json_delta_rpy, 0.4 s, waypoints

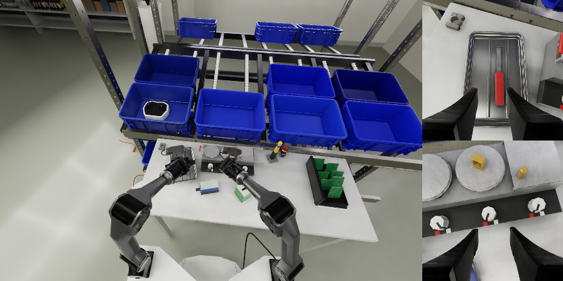R 428 -70 114, 51 -9 -86, -18 -98 0, 39. L 431 191 119, 57 16 -80, 27 -96 0, 38. Camera -57 22 953, 62 1 -79, 6 -100 3

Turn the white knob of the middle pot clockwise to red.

{"right": {"position": {"x": -17.5, "y": -8.4, "z": 5.0}, "rotation": {"roll": 0.0, "pitch": 0.9, "yaw": -0.2}, "grip": 0.40}, "left": {"position": {"x": -0.2, "y": 0.2, "z": -0.1}, "rotation": {"roll": 0.1, "pitch": 0.0, "yaw": 0.1}, "grip": 0.39}}
